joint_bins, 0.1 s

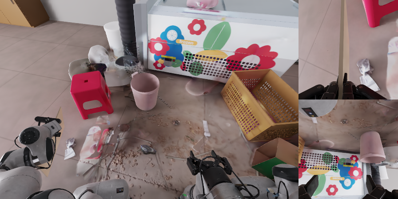R joints 94 -92 21 -156 -41 67 -105, 136 -191 539, 85 -1 -53, 0 100 -1, 89. L joints 8 -28 49 -151 42 163 23, 335 679 318, 42 41 -81, 8 -91 -41, 6. Camera -46 35 1117, 64 0 -77, -1 -100 0

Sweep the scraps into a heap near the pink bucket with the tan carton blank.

128 128 128 128 128 128 128 255 129 132 129 126 129 134 127 0
